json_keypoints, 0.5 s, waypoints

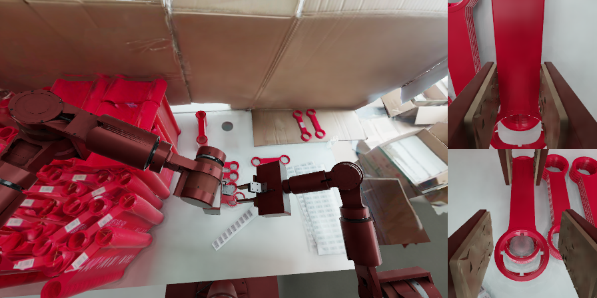R 338 -60 94, 3 76 -64, 100 -4 0, 34. L 340 22 65, -1 0 -100, -100 6 1, 19. Base. Head 0 62. Camera 179 -1 688, 47 -1 -88, 0 -100 1
{"right": {"points": [334.1, -151.8, 171.6, 310.7, -58.9, 94.4, 365.1, -61.3, 94.3]}, "left": {"points": [341.0, 22.1, 185.5, 320.7, 23.5, 65.6, 360.0, 21.2, 65.4]}, "base": [0.0, 0.0, 0.000], "head": [0.000, 1.082]}

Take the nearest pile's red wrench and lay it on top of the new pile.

{"right": {"points": [333.5, -124.4, 148.8, 311.4, -31.2, 71.5, 365.3, -34.1, 71.5]}, "left": {"points": [341.1, 22.0, 185.4, 330.5, 22.9, 65.5, 350.5, 21.7, 65.4]}, "base": [-0.1, 0.0, -0.001]}
